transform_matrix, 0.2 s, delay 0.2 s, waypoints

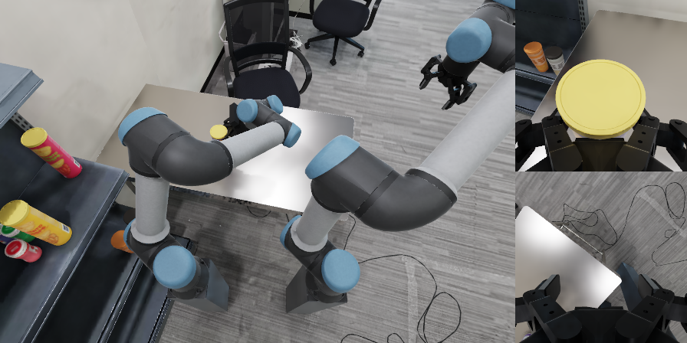R 452 -512 514, 0 0 -100, -88 -47 0, 85. L 534 168 177, -6 77 -64, 100 7 0, 62. Camera -160 -2 1124, 49 1 -87, 2 -100 0
right matrix: 0.472 -0.882 -0.001 0.452 -0.882 -0.472 0.001 -0.512 -0.001 0.001 -1.000 0.514; gripper: 0.085
left matrix: -0.044 0.997 -0.059 0.534 0.635 0.073 0.769 0.168 0.771 -0.004 -0.636 0.177; gripper: 0.062

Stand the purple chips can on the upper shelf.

right matrix: 0.469 -0.883 -0.002 0.452 -0.883 -0.469 0.002 -0.512 -0.003 0.001 -1.000 0.514
left matrix: -0.047 0.997 -0.055 0.534 0.640 0.072 0.765 0.169 0.767 0.001 -0.642 0.200; gripper: 0.022
